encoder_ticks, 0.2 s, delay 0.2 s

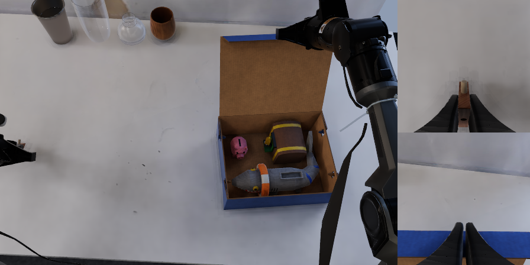R joints 3 109 -110 -1 51 3, 527 -203 286, 70 9 -71, 12 -99 0, 2. L joints 35 102 -47 -56 28 89, 324 456 41, 48 -4 -87, -9 -100 0, 8. Camera -3 3 857, 44 1 -90, 5 -100 2
2080,3289,792,2033,2628,2084,2,2447,3210,1513,1416,2368,3062,8

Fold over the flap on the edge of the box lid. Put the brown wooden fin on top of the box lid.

2079,3326,725,2033,2651,2083,2,2445,3201,1511,1414,2372,3055,2
